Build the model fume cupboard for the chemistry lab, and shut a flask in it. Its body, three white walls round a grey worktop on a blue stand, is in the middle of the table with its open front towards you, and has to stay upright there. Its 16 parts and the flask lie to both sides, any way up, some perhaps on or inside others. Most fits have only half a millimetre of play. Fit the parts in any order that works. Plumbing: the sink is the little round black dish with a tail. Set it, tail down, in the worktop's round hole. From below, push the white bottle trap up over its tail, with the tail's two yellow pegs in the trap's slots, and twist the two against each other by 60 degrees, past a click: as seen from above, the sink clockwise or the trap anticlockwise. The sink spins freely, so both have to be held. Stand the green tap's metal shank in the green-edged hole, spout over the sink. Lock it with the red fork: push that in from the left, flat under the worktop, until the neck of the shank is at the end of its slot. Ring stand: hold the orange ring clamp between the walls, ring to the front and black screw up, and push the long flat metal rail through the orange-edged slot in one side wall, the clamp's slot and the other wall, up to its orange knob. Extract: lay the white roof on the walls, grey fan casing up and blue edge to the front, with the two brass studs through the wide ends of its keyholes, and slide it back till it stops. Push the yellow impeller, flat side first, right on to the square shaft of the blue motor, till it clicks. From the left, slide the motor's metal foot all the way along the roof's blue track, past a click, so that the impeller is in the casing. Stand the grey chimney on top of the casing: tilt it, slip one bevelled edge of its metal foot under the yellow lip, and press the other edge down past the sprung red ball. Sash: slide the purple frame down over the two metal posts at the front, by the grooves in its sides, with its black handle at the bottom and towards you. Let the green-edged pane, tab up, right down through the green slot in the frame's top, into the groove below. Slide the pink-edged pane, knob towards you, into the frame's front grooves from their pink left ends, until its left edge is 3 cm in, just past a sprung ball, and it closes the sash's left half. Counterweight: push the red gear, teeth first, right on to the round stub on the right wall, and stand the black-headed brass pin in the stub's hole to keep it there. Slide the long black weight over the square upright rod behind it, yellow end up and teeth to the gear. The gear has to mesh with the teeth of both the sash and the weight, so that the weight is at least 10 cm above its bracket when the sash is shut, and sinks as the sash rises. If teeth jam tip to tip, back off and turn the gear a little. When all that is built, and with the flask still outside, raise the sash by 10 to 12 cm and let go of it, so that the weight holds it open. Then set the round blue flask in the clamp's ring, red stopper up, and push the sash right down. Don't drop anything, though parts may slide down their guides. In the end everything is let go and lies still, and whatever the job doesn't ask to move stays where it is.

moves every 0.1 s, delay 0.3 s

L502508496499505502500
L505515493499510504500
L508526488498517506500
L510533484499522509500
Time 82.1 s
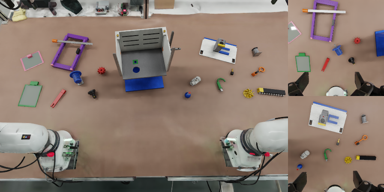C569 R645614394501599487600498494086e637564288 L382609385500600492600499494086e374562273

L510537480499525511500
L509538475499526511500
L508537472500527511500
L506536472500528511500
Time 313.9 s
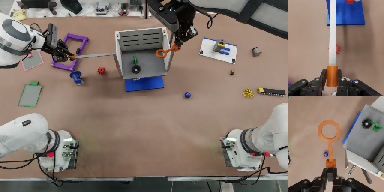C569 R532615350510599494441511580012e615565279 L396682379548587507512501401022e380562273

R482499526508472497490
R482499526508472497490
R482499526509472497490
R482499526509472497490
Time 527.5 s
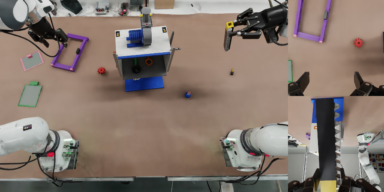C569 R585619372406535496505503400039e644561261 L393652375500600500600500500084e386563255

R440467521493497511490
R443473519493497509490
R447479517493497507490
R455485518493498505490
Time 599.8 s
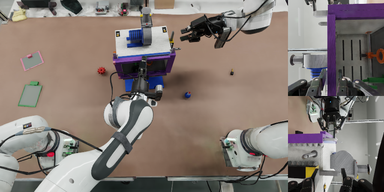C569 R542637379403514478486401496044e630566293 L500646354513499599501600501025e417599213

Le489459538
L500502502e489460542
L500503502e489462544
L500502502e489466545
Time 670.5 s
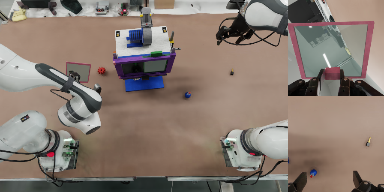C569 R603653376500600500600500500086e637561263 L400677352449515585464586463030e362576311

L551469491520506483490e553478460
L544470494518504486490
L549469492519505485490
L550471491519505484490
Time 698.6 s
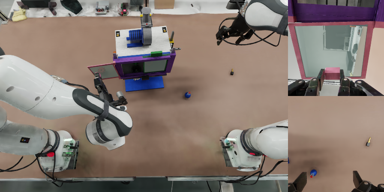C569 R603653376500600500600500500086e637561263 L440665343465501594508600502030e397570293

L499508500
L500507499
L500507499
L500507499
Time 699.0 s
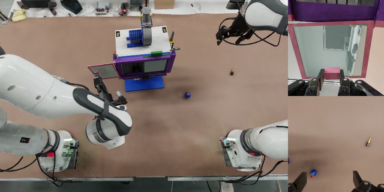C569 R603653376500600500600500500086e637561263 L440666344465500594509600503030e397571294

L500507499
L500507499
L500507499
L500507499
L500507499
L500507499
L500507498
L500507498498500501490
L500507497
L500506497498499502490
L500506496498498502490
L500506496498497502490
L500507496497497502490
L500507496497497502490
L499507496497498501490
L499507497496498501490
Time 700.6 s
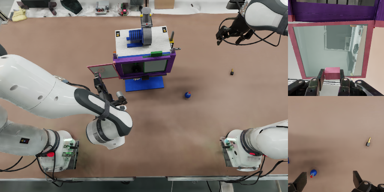C569 R603653376500600500600500500086e637561263 L440665343465499594508600504030e398571294

L499507497496498501490
L499507497496498501490
L499507497496498501490
L499507497496498501490
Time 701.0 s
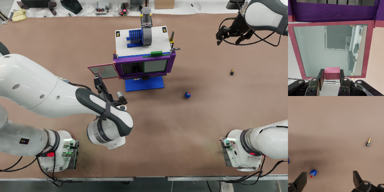C569 R603653376500600500600500500086e637561263 L440666344464499593508600504030e399571295

L499507497496498501490
L499507497496498501490
L499507497496498501490
L499507497496498501490
L499507497496498501490
L499507497496498501490
L499507497496498501490
L499507498496498501490
L499506498496498501490
L499505499496498501490
L499505500496498501490
L499504500496498501490
L499503501496498501490
L499503502497498501490
L498502503497498501490
L499502502497498501490
L499502502497498501490
L499502502497498501490
L499502502497498501490
L499502502497498501490
L499502502497498501490
L499502502497498501490
L499502501497498501490
L499502501497498501490
L500501501497498501490
L500501501497499501490
L500500501497498502490
L500498500497498502490
L500496500497497502490
L500495500498497502490
L499495499498497501490
L499496499498497501490
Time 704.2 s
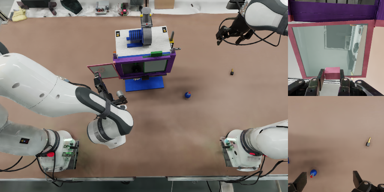C569 R603653376500600500600500500086e637561263 L440665344464500593507600503030e398571295

L499496499498497501490
L499496499498497501490
L499496499498497501490
L499496499498497500490
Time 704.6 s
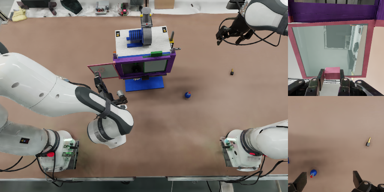C569 R603653376500600500600500500086e637561263 L440665344463500593506600503030e398571295

L499497499499497500490
L499497498499497500490
L499497498
L499497499
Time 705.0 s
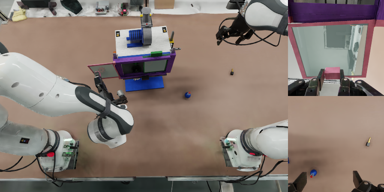C569 R603653376500600500600500500086e637561263 L440665344463500593506600502030e398571296

L499497499
L499497499
L499497499
L499497499
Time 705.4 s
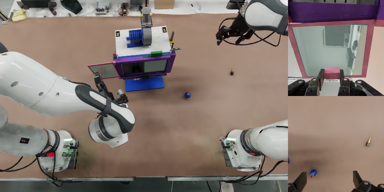C569 R603653376500600500600500500086e637561263 L440665344461502592506600501030e398571295

L499497499
L498496500
L498496501502499501490
L498496501
L499496501
L501494500
L503491500504500500490
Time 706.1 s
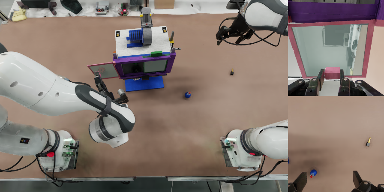C569 R603653376500600500600500500086e637561263 L439666344460502592505600500030e398571295

L503491499504501500490
L503491500504501499490
L504493500503500499490
L503495501
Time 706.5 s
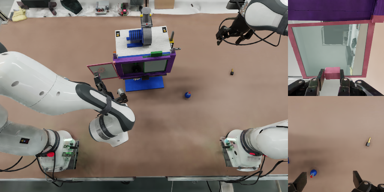C569 R603653376500600500600500500086e637561263 L439666344459502591504600499030e398571295

L502497501
hold
hold
L499502501
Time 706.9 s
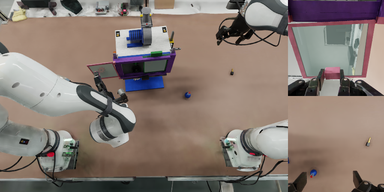C569 R603653376500600500600500500086e637561263 L440664344459500591504600502030e399571295

L499502501
hold
hold
hold
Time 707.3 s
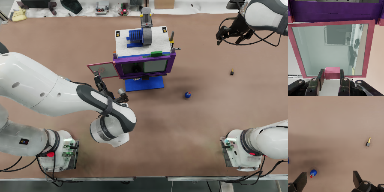C569 R603653376500600500600500500086e637561263 L440664344459500591505600503030e399571295

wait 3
L500503500
L500504499
L500505499
L501506498
L501507498
L501507497
L502507498
L502507498
L503507498
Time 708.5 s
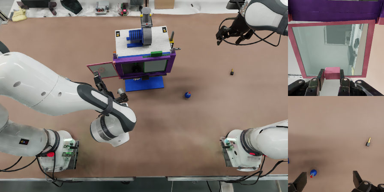C569 R603653376500600500600500500086e637561263 L439665344458500591505600502030e399572296

L503508498
L503508498
L503508498
L503507499
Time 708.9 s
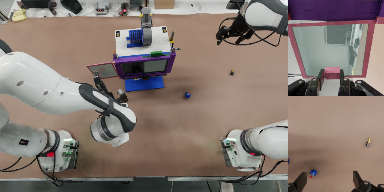C569 R603653376500600500600500500086e637561263 L439665344459499591505600504030e400573296

L503507499
L503507499
L503508499
L503508499
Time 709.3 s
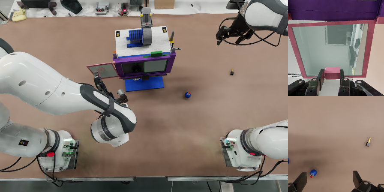C569 R603653376500600500600500500086e637561263 L439665344459498591505600504030e401573297

L503508499
L503508499
L503508499
L503508499
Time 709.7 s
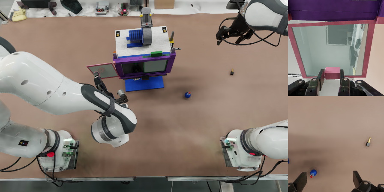C569 R603653376500600500600500500086e637561263 L439665344459497591505600505030e401573298

L503508499
L503508499
L503508499
L503508499
L503508499498500499490
L503509499
L503510499498500498490
L504510499497500498490
L504510499497500497490
L505510498497500497490
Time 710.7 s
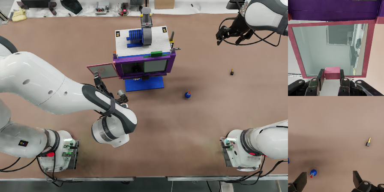C569 R603653376500600500600500500086e637561263 L439665343459497591505600506030e402574298

L505510498497500497490
L505510498497500497490
L505510498496501498490
L505510498496501498490
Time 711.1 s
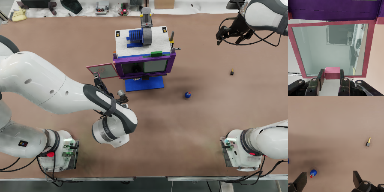C569 R603653376500600500600500500086e637561263 L439666343458497591506600506030e402574299

L505509498496501498490
L505509498496501498490
L505509498496501498490
L505509498496501498490
L505509498496501498490
L505509498496501498490
L505509498496501498490
L505509498496501498490
L505509498496501498490
L505509498496501498490
L505509498496501498490
L505509498496501498490
L505509498496501498490
L503508498496501499490
L502507498496501500490
L500507498495501501490
L499506498495501501490
L498505499495501502490
L496504499495501503490
L495503499495500504490
L493502499495500504490
L493502499495500504490
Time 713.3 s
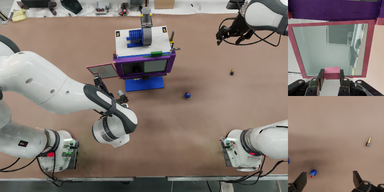C569 R603653376500600500600500500086e637561263 L439666343458497591507600507030e402575299

L493503499495500504490
L492503499495501503490
L492503499496501503490
L492503499496501503490
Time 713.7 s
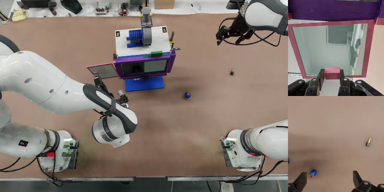C569 R603653376500600500600500500086e637561263 L439666343458497591506600506030e402575299

L492503499496501504490
L492503499496501504490
L492503500496500503490
L492503500497500503490
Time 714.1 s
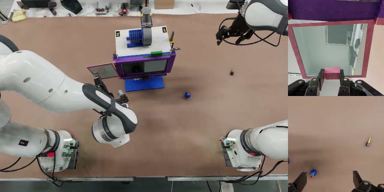C569 R603653376500600500600500500086e637561263 L439666343458498591506600505030e401574299

L492503500497500503490
L492503500497500503490
L492503500497500503490
L492503500497500503490
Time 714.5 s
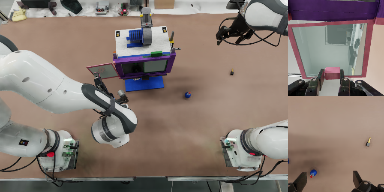C569 R603653376500600500600500500086e637561263 L439666343459499591506600504031e401574299

L492503500497500503490
L492503500497500503490
L490502500497501503490
L489501500497502504490
L487501500496502505490
L486499500497503506490
L486499500497502506490
L486500500498501505490
L487500501499501505490
L488496501501500503490
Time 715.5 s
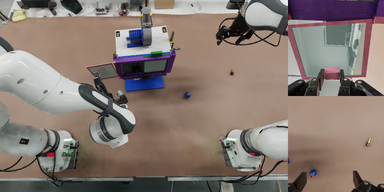C569 R603653376500600500600500500086e637561263 L439666343461500592505600502031e399573298

L491493501
L493487503504499501490
L494484503504498501490
L496483503504499500490
